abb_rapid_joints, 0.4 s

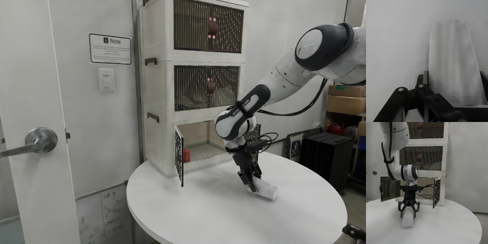R joints -27 60 19 -80 -32 102 -11, 530 -179 23, -56 -14 -82, -26 96 1, 64. Camera 46 500 486, 82 -53 -23, -54 -84 0
MoveAbsJ [-26.9,60.3,18.9,-79.9,-31.6,101.6,-11.3], vmax, fine, tool0;
g_MoveTo 63.7;

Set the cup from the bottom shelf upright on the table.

MoveAbsJ [-27.2,59.3,19.1,-81.0,-31.5,102.0,-11.2], vmax, fine, tool0;
g_MoveTo 23.7;
